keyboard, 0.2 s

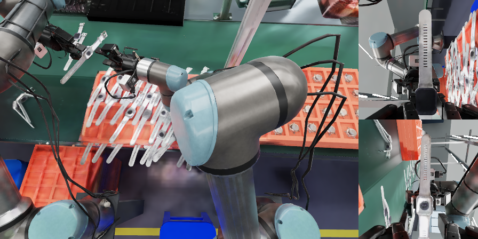R -275 518 463, -89 13 43, -12 -99 6, 50. L -344 521 484, 90 2 -43, -2 100 0, 35. Camera 755, 0 92 39, 100 0 0

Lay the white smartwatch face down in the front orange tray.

R> a1 r1 w1 L> a1 r1 s2 l1 x35
